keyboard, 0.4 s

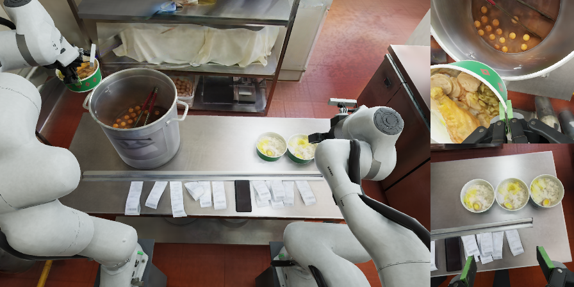R 410 734 524, 2 89 46, 100 -3 1, 87. L -515 659 737, -5 98 21, 21 21 -95, 4. Camera 1129, 1 82 57, 100 -2 0

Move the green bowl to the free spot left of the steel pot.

L> a58 f9 s2 x4
